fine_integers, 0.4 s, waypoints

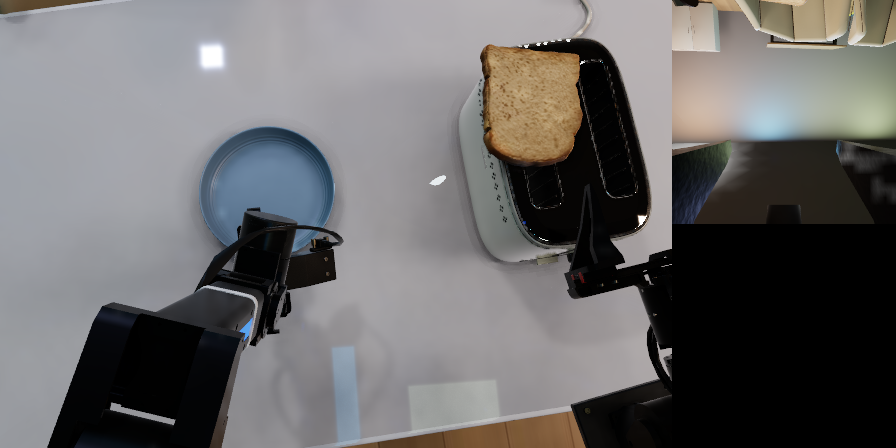R 245 -284 365, 99 -10 -5, 10 100 -2, 84. L 335 82 45, 28 -5 -96, 93 -22 29, 55. Camera 223 12 839, 16 -6 -99, -33 -94 0
24484,-28434,36504,618,16189,-925,8380,33454,8177,4543,22764,18078,2822,5509

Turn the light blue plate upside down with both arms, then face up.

24485,-28434,36507,619,16189,-924,8380,34231,7705,2946,22663,17887,2744,5580
